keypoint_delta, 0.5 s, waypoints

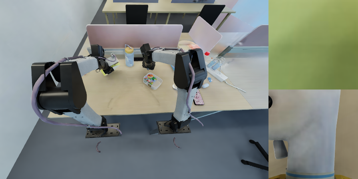R 137 501 542, 20 82 54, 93 1 -36, 32. L -194 463 493, 9 74 66, 57 51 -64, 50. Camera 586, 1 86 52, 100 -2 0

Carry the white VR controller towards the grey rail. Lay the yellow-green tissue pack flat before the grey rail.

R506551576489505485432503520 L521519565393496509435471499
